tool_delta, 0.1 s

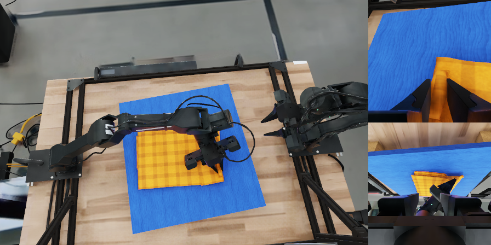R 247 726 279, -72 69 -6, 9 0 -100, 40. L 105 835 171, 40 66 -63, -92 23 -33, 13. Camera 966, -2 92 38, 100 2 0

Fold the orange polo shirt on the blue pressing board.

R500500500500500500501 L528502471503500529487
